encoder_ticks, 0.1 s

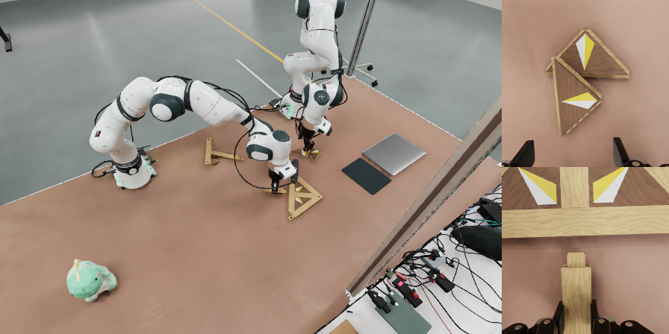R joints 56 46 -6 -88 6 134 -2, 440 23 33, 0 0 -100, 77 -64 0, 27. L joints -23 1 -13 -146 -5 135 -105, 314 289 105, -21 7 -98, 94 -28 -22, 75. Camera 1061 -512 1104, -56 36 -75, 53 85 1
2684,2568,1980,1047,2113,3569,2024,27,1783,2058,1901,387,1990,3582,850,75

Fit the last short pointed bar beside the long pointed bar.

2679,2591,1985,1056,2116,3592,2016,0,1783,2058,1901,387,1990,3582,850,76
